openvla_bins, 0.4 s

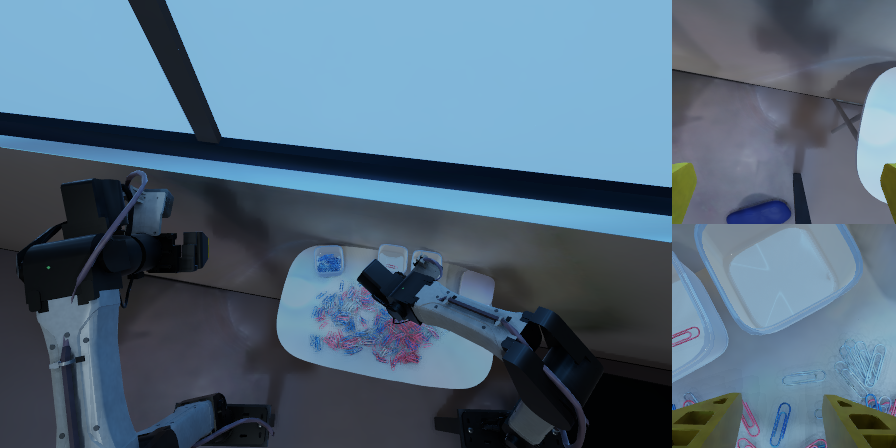R 181 163 878, 30 2 95, 78 56 -26, 42. L -295 41 637, 0 -2 100, 100 -1 0, 94. Camera 898, -1 -46 -89

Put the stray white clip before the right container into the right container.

128 128 129 129 129 128 115 128 128 128 128 128 128 255
